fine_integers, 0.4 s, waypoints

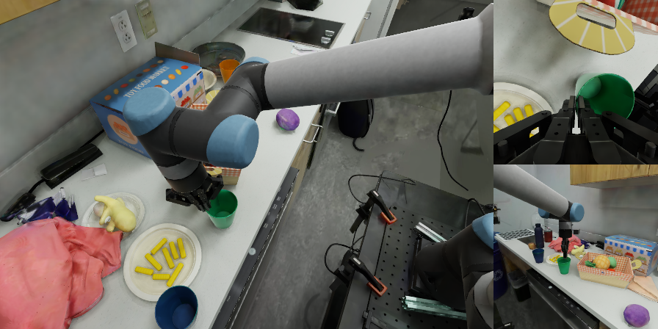R 574 177 96, -12 -10 -99, -75 -64 16, 3. Camera 335 411 631, 30 -56 -77, -88 -48 0
57354,17738,9594,27188,-12631,-1090,348

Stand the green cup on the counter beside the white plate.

57354,17738,9594,27248,-12591,-1015,2537
